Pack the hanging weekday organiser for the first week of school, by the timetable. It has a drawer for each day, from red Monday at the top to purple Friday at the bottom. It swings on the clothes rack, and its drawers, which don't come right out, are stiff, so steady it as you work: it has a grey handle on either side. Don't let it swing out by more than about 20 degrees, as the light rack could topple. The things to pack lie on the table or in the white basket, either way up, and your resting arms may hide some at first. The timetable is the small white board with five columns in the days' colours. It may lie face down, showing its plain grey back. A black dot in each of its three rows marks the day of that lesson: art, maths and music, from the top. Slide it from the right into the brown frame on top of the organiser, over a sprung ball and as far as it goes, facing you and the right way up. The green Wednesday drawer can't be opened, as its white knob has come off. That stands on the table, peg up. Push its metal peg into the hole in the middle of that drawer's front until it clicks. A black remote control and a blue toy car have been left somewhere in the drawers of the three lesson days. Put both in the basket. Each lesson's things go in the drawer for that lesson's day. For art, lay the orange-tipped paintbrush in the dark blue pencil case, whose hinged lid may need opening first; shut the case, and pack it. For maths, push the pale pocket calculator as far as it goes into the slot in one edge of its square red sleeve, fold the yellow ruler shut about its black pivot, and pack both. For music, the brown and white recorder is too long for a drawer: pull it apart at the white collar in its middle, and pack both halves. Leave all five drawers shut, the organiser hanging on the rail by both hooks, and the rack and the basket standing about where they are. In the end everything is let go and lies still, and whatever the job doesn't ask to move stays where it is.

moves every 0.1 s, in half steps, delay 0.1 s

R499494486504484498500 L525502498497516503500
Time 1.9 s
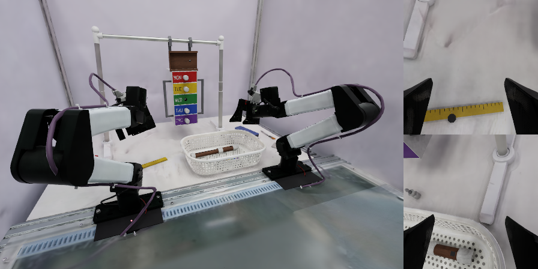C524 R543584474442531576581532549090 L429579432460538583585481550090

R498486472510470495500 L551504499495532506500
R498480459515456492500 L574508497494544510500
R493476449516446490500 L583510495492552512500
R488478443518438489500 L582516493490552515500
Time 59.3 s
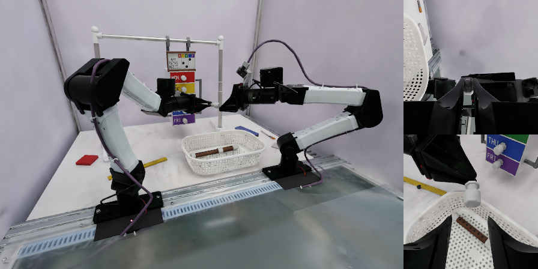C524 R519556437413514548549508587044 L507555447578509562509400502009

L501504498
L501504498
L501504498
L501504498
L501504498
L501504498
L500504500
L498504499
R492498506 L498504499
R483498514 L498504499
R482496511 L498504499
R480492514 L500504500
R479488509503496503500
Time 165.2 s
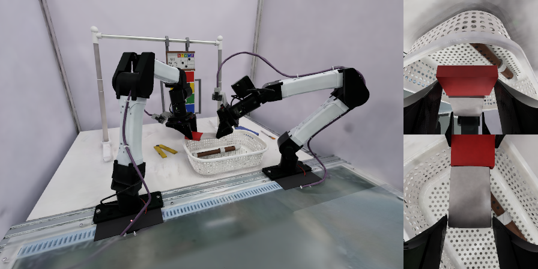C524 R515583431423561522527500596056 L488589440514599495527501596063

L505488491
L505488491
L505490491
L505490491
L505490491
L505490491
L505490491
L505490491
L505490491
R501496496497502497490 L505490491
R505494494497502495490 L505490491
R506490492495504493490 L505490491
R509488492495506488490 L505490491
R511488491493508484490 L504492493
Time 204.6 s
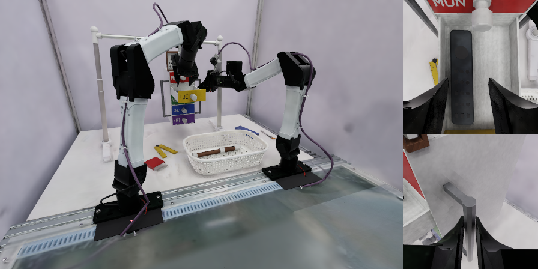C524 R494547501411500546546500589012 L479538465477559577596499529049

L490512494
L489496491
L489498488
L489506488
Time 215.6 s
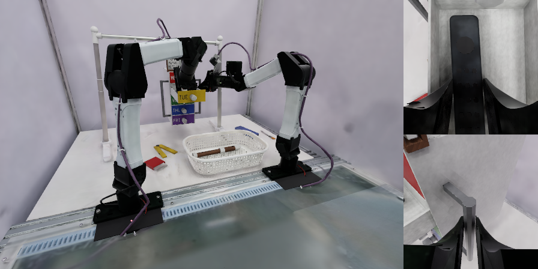C524 R494547501411500546546500589012 L478548464476560577596501529035

L500492503504500498465
L502474501500500497490
L502456501497500495490
L502440501494500495490
L506426505498500490490
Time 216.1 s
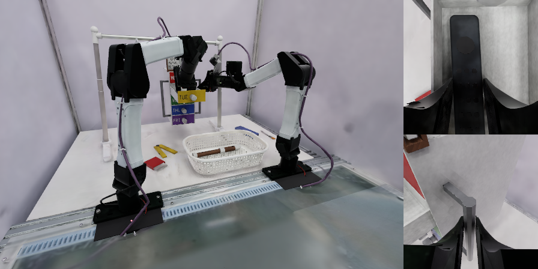C524 R494547501411500546546500589012 L477547464474564573595506529035

L511422496503500487490
L514426486504500485490
L517440470506500487490
L522450461510502488490
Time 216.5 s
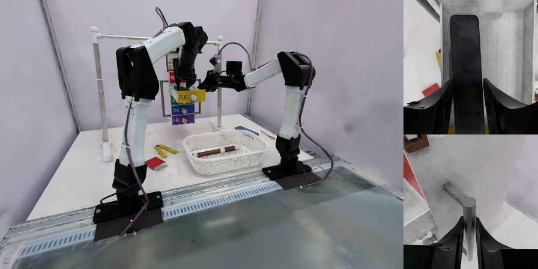C524 R494547501411500546546500589012 L477539462474567569595506530035

L523438470522502492490
L524414478536502494490
L501390456539502494490
R505500504 L482374432539504491490
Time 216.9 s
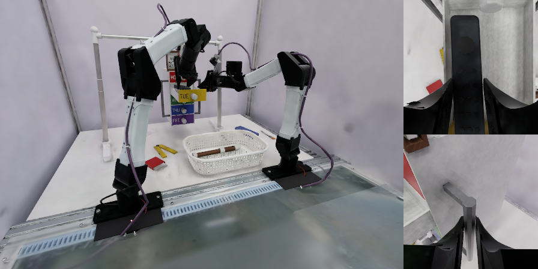C524 R494547500410500544544502590012 L478538460470563571594510531035

R503500505506504500490 L468382410532512487490
R502500507506504500490 L460396393523520485490
R502500507 L455416404520522486490
R502500504 L467450422513532488490
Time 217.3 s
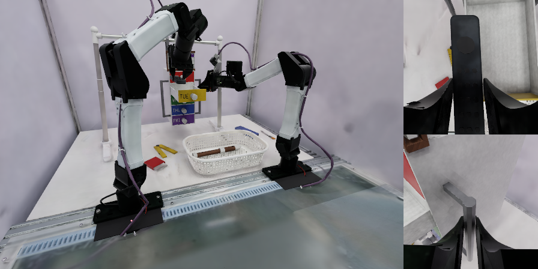C524 R494547500411500545545501589012 L471526444475559577596506526035

L484480432509546489490
L495496441508554488490
L503490450510560482490
L512478458515562479490
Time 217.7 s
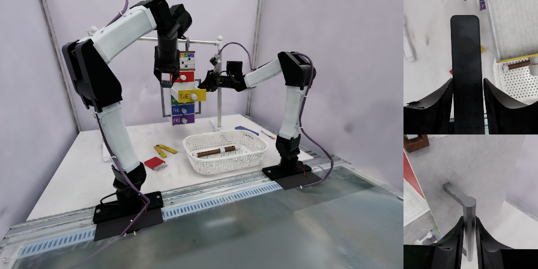C524 R494547501411500546546501589012 L464532430488567574599510507035

L518478460515566479490
L525484461517568480490
L531488463517570480490
L540494468517572480490
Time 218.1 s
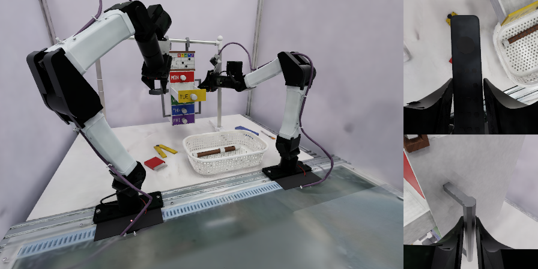C524 R494547501411500546546501589012 L460537420509572569598505482035

L547496472520572480490
L564506483521574481490
L579514491524574481490
L573494507528558482490
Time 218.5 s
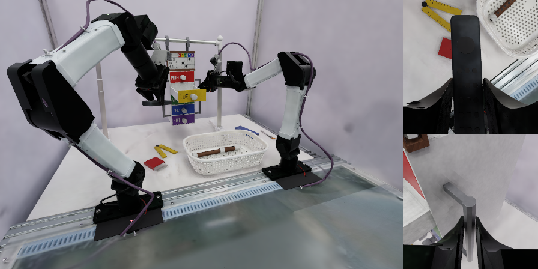C524 R494547501411500546546501589012 L463547411530576558590498456035

L580490523532548480490
L588486538537540479490
L600500543535540477490
L584486543535532477490
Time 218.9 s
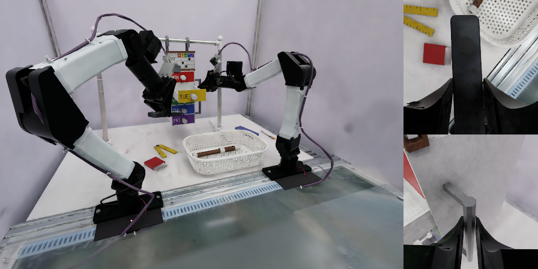C524 R494547501411500546546501589012 L470556410540577549580496441035

L586480550536526476490
L594478553538526474490
L605490555535528474490
L591482551533522476490
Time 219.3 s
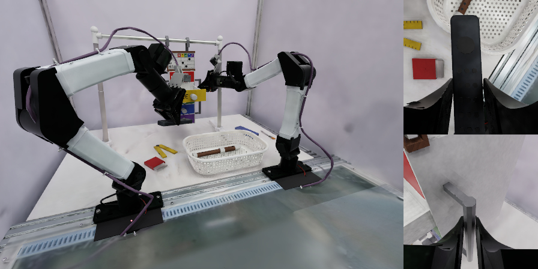C524 R494547501411500546546501589012 L478564411547575546573496432035

L593482555533518473490
L597482556535520472490
L607490556532522472490
L594482553530518473490
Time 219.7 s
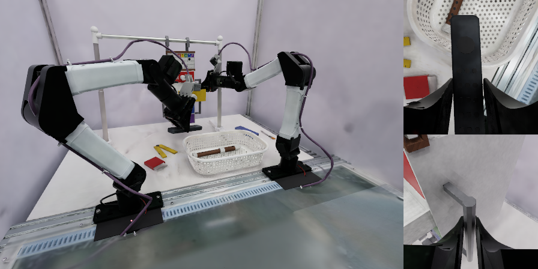C524 R494547501411500546546500589012 L486572414551575543567496426035

L599480553532518472490
L602478553531520469490
L612488553531524469490
L598480549529520472490
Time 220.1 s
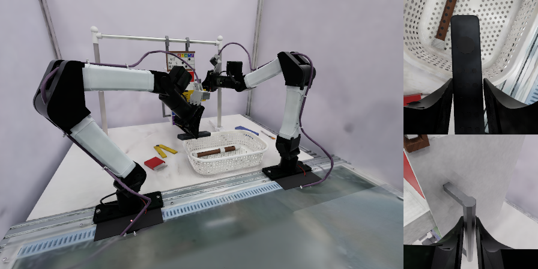C524 R494547501411500546546500589012 L494579417554574540563496422035

L603478545530522471490
L610474546531524466490
L619484548531528466490
L604480541529524469490
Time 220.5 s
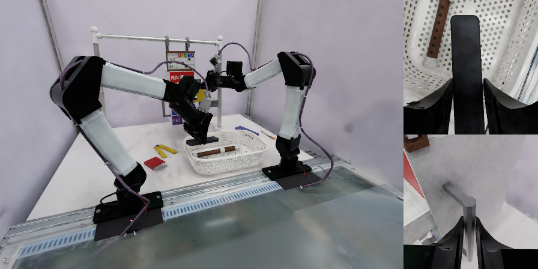C524 R494547501411500546546500589012 L503587420558573537557496418035

L598484539529524469490
L597486537528522466490
L592488536528522466490
L579504530526518469490
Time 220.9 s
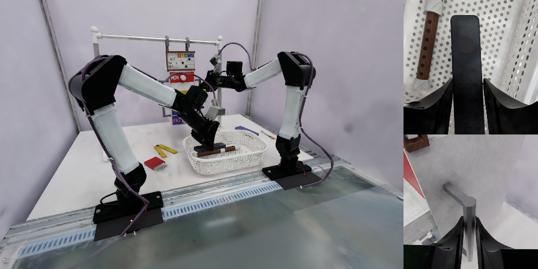C524 R494547501411500546546500589012 L509597422560572534553496415035

L566506527527516468490
L562482526527514468490
L560482528527512468490
L562474532529512469490
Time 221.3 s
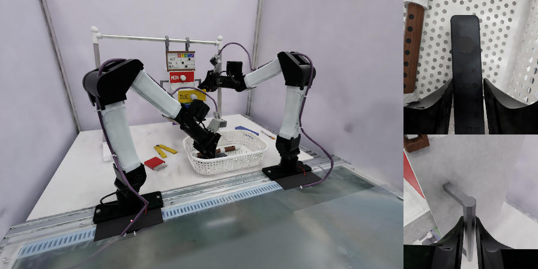C524 R494547501411500546546500589012 L510607422561572532551495414035

L561474530529512469490
L556478527525512471490
L556470527525512471490
L555468525525512471490
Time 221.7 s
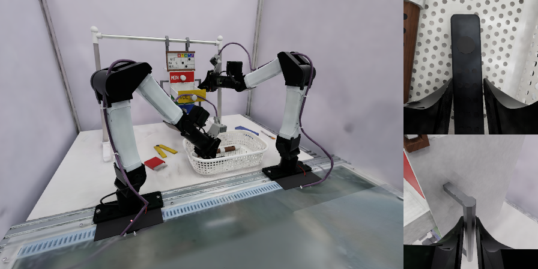C524 R494547501411500546546500589012 L511612423563570534551496414035

L550470521522510474490
L545466518521510476490
L544466516519510477490
L542470515518510479490
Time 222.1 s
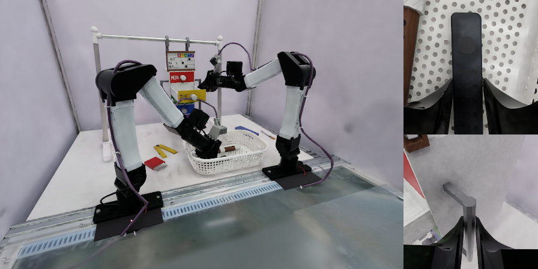C524 R494547501411500546546500589012 L512613424565568535550497414035

L541476514517510480490
L538482511516510482490
L535482506513510485490
L530482505512510486490
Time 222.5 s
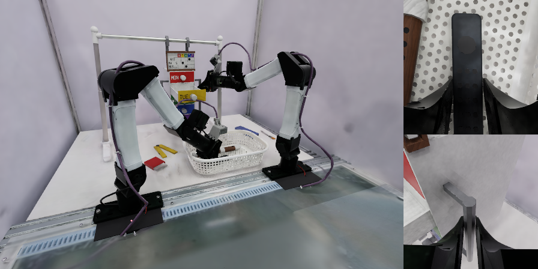C524 R494547501411500546546500589012 L514613426567564537550498413035

L528482500510510488490
L528482500510510488490
L527482499510510488490
L527482499510510488490
